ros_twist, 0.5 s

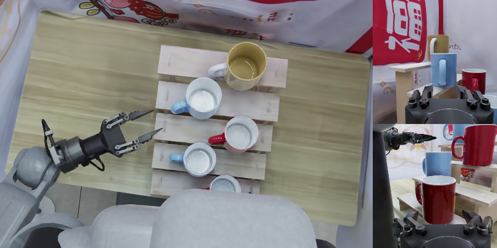R 102 -127 90, 65 72 -23, 74 -67 1, 89. L 279 101 256, 47 -88 0, -88 -47 1, 48. Camera 108 10 1320, 16 1 -99, 8 -100 0

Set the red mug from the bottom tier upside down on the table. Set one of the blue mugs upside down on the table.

right_twist: {linear: {x: 0.022, y: 0.027, z: -0.007}, angular: {x: 0.01, y: 0.00, z: 0.00}}
right_gripper: {position: 0.089}
left_twist: {linear: {x: 0.017, y: -0.036, z: 0.000}, angular: {x: 0.00, y: 0.00, z: 0.00}}
left_gripper: {position: 0.046}
